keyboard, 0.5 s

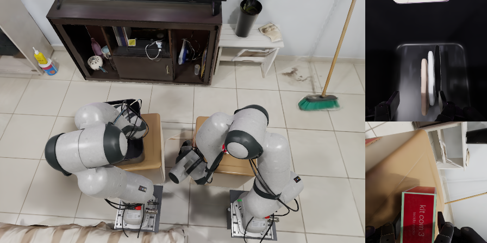R 152 1212 497, 57 45 69, 29 -89 34, 58. L -375 1141 543, -12 91 40, 99 6 16, 65. Camera 1269, 0 88 47, 100 0 0

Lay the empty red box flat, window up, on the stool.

R> a9 s11 z20 L> r108 s2 i7 j1
